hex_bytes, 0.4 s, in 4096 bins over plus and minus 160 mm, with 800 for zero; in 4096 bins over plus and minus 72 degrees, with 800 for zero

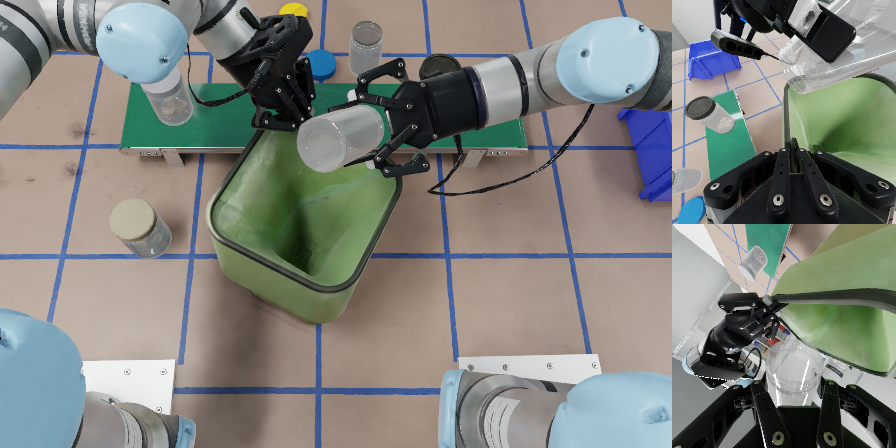R 21 555 346, -96 20 -22, 29 55 -78, 65. L -18 651 416, 55 79 -28, -45 0 -89, 8. Camera 926, 2 93 38, 100 -3 0

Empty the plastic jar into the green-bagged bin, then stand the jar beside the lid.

98279C5BB8BA930609B76800800800800800800FFF
